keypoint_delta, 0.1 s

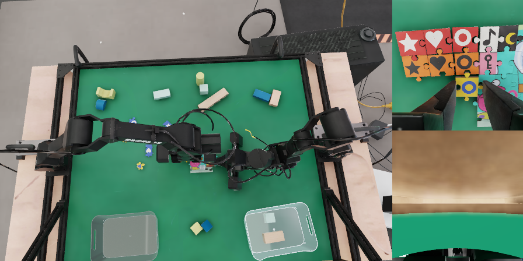R 52 961 182, -90 43 6, -7 0 -100, 0. L -43 955 196, 0 100 0, 100 0 2, 24. Camera 971, -1 96 29, 100 1 0

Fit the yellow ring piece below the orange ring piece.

R502502500502505501502506501 L500500500494499500505499500
